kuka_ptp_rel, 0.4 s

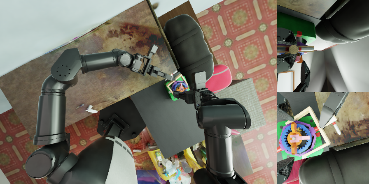R joints 83 -165 -90 -65 -73 81 20, 549 -66 123, 9 14 -99, 80 -59 0, 85. L joints 105 137 80 -73 146 28 -20, 561 19 110, 36 -90 -26, -5 -29 95, 18. Camera 416 173 819, -8 -7 -99, 66 -75 0

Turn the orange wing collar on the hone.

R: PTP_REL {A1 -3.65, A2 14.52, A3 4.11, A4 -15.65, A5 -7.92, A6 -8.43, A7 -3.11}
R: GRIP(84.8)
L: GRIP(0.0)
